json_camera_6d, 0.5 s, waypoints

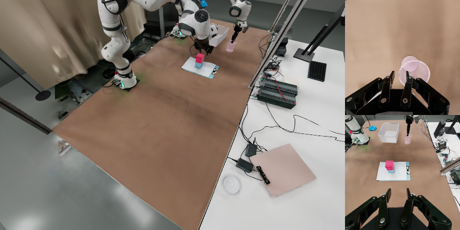R 238 -468 1031, 26 10 96, 87 40 -28, 52. L 679 -828 1537, -2 55 83, -57 68 -46, 39. Camera 898, -1 -57 -82
{"right": {"position": [0.238, -0.468, 1.031], "rotation": [0.414, -0.910, -0.020, 0.871, 0.403, -0.280], "gripper": 0.052}, "left": {"position": [0.679, -0.828, 1.537], "rotation": [0.822, 0.483, -0.302, -0.570, 0.680, -0.461], "gripper": 0.039}}

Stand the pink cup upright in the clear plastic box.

{"right": {"position": [0.238, -0.468, 1.031], "rotation": [0.415, -0.910, -0.020, 0.871, 0.403, -0.280], "gripper": 0.053}, "left": {"position": [0.682, -0.825, 1.538], "rotation": [0.822, 0.466, -0.328, -0.570, 0.680, -0.461], "gripper": 0.040}}
